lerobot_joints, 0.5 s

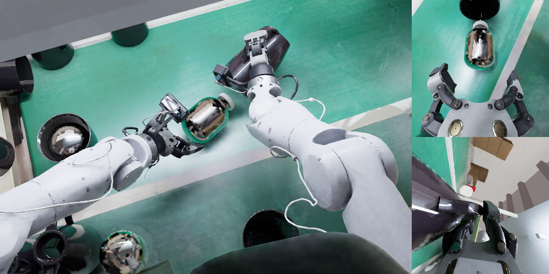R joints 7 -97 -88 -50 -27 39 33, 729 -197 208, 99 -12 -9, 12 32 94, 10. L joints -5 -65 41 -76 -4 -4 6, 536 26 116, 45 -65 -62, -82 -57 0, 120. Camera 183 36 1018, 34 -6 -94, -18 -98 0
{"right_j1.pos": 7.2, "right_j2.pos": -96.7, "right_j3.pos": -88.0, "right_j4.pos": -50.1, "right_j5.pos": -26.9, "right_j6.pos": 39.3, "right_j7.pos": 32.7, "right_grip.pos": 9, "left_j1.pos": -5.3, "left_j2.pos": -65.5, "left_j3.pos": 40.9, "left_j4.pos": -76.3, "left_j5.pos": -4.0, "left_j6.pos": -4.3, "left_j7.pos": 5.7, "left_grip.pos": 100}

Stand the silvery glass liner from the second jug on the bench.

{"right_j1.pos": 6.5, "right_j2.pos": -94.9, "right_j3.pos": -87.2, "right_j4.pos": -48.3, "right_j5.pos": -26.6, "right_j6.pos": 38.1, "right_j7.pos": 30.3, "right_grip.pos": 0, "left_j1.pos": -4.4, "left_j2.pos": -66.6, "left_j3.pos": 40.6, "left_j4.pos": -74.8, "left_j5.pos": -4.2, "left_j6.pos": -4.8, "left_j7.pos": 5.8, "left_grip.pos": 100}
